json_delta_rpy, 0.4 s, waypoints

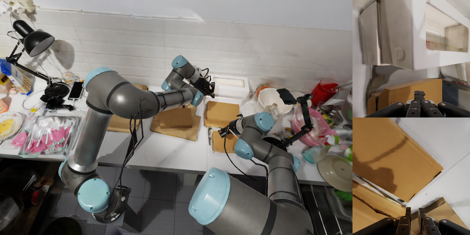R 389 -223 128, 35 34 -87, -65 76 3, 16. L 617 -180 146, -4 -69 -72, -4 -72 69, 1. Camera -165 -1 1015, 57 2 -82, 7 -100 2

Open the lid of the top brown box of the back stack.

{"right": {"position": {"x": 30.9, "y": 16.4, "z": 2.1}, "rotation": {"roll": 5.0, "pitch": 4.3, "yaw": -11.3}, "grip": 0.07}, "left": {"position": {"x": 0.2, "y": 0.1, "z": 0.0}, "rotation": {"roll": 0.0, "pitch": -0.1, "yaw": 0.0}, "grip": 0.00}}
